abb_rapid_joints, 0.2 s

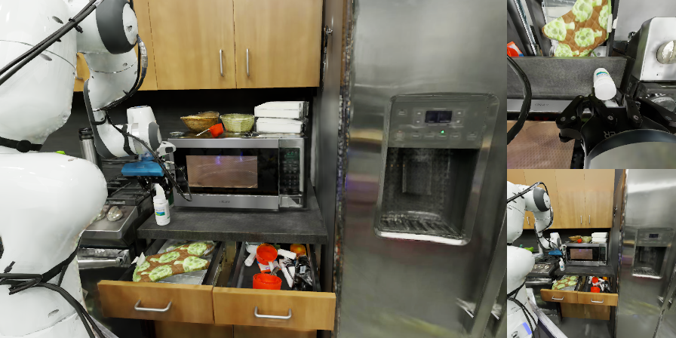R joints 24 23 10 -121 -14 156 19, 522 349 112, 18 9 -98, -44 90 0, 51. Camera -137 -482 498, 81 51 -27, 52 -85 -2
MoveAbsJ [23.9,22.7,9.8,-121.3,-14.3,155.8,19.0], vmax, fine, tool0;
g_MoveTo 50.7;

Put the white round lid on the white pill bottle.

MoveAbsJ [24.3,24.3,9.5,-120.0,-14.5,156.1,19.1], vmax, fine, tool0;
g_MoveTo 10.0;
